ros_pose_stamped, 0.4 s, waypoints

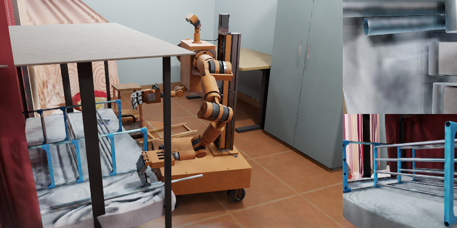R 321 -323 216, -5 99 12, -59 -12 80, 114, tips -130 -31 146, -225 -161 109, -204 -194 105, -174 -219 94. L 409 540 30, -7 -23 -97, 63 74 -23, 36, tips -134 61 127, -131 103 125, -106 129 125, -86 155 105. Base. Camera 581 2130 964, -17 -92 -34, -98 18 0
right_pose: {position: {x: 0.3207, y: -0.3230, z: 0.2163}, orientation: {x: -0.224, y: 0.626, z: 0.715, w: 0.217}}
right_gripper: {position: 0.1140}
right_thumb: {thumb_x: -0.1305, thumb_y: -0.0308, thumb_z: 0.1465}
right_index: {index_x: -0.2255, index_y: -0.1611, index_z: 0.1094}
right_middle: {middle_x: -0.2037, middle_y: -0.1942, middle_z: 0.1052}
right_ring: {ring_x: -0.1744, ring_y: -0.2192, ring_z: 0.0939}
left_pose: {position: {x: 0.4088, y: 0.5397, z: 0.0304}, orientation: {x: 0.339, y: 0.933, z: -0.123, w: 0.005}}
left_gripper: {position: 0.0355}
left_thumb: {thumb_x: -0.1343, thumb_y: 0.0614, thumb_z: 0.1270}
left_index: {index_x: -0.1309, index_y: 0.1034, index_z: 0.1252}
left_middle: {middle_x: -0.1060, middle_y: 0.1291, middle_z: 0.1249}
left_ring: {ring_x: -0.0856, ring_y: 0.1555, ring_z: 0.1051}
base: {forward: 0.0000, left: 0.0000, turn_left: 0.000}

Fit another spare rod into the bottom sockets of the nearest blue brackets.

right_pose: {position: {x: 0.3206, y: -0.3229, z: 0.2163}, orientation: {x: -0.224, y: 0.626, z: 0.715, w: 0.217}}
right_gripper: {position: 0.1136}
right_thumb: {thumb_x: -0.1312, thumb_y: -0.0314, thumb_z: 0.1460}
right_index: {index_x: -0.2249, index_y: -0.1608, index_z: 0.1097}
right_middle: {middle_x: -0.2034, middle_y: -0.1940, middle_z: 0.1053}
right_ring: {ring_x: -0.1740, ring_y: -0.2189, ring_z: 0.0942}
left_pose: {position: {x: 0.4018, y: 0.5382, z: 0.0300}, orientation: {x: 0.338, y: 0.933, z: -0.123, w: 0.005}}
left_gripper: {position: 0.0344}
left_thumb: {thumb_x: -0.1341, thumb_y: 0.0614, thumb_z: 0.1270}
left_index: {index_x: -0.1306, index_y: 0.1031, index_z: 0.1252}
left_middle: {middle_x: -0.1058, middle_y: 0.1288, middle_z: 0.1249}
left_ring: {ring_x: -0.0856, ring_y: 0.1555, ring_z: 0.1053}
